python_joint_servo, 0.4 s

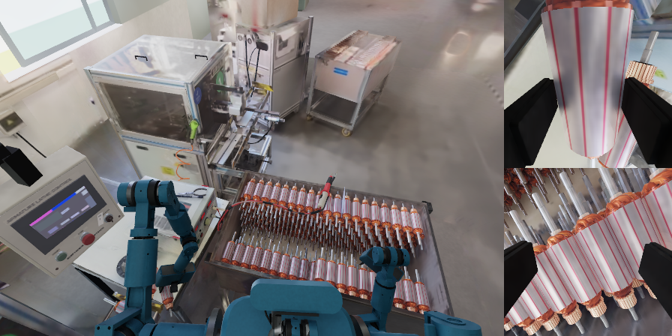R joints 122 -103 86 115 -15 -131 -141, 385 -415 72, 27 1 -96, -65 -74 -19, 72. L joints -29 86 91 -118 69 -33 -91, 281 470 46, -20 47 -86, -38 77 51, 46. Camera -116 59 1202, 70 5 -71, 5 -100 -2
right.servo_j([2.132, -1.800, 1.508, 2.008, -0.263, -2.293, -2.454])
right.gripper.move(0.072)
left.servo_j([-0.513, 1.506, 1.581, -2.055, 1.205, -0.569, -1.591])
left.gripper.move(0.046)

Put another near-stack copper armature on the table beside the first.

left.servo_j([-0.497, 1.495, 1.565, -2.046, 1.233, -0.586, -1.618])
left.gripper.move(0.000)
